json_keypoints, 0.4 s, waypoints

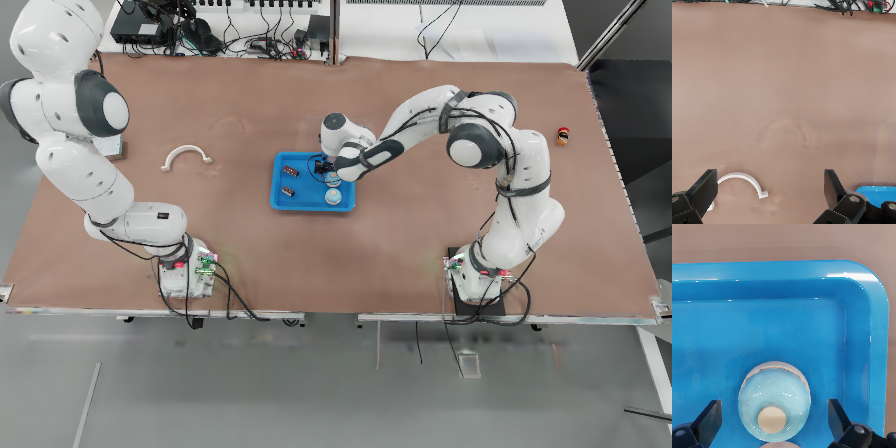R 338 -2 30, 0 0 -100, 0 -100 0, 84. L 630 499 436, 12 -4 -99, 6 -100 5, 84. Camera -313 -11 1170, 37 0 -93, 2 -100 1
{"right": {"points": [337.9, -2.8, 150.1, 337.7, 49.4, 30.3, 338.2, -54.4, 30.0]}, "left": {"points": [615.4, 503.8, 555.4, 632.4, 446.8, 439.0, 626.6, 550.3, 433.7]}}

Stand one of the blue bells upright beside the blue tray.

{"right": {"points": [337.9, -1.6, 132.4, 338.2, 50.6, 12.6, 338.4, -53.2, 12.3]}}
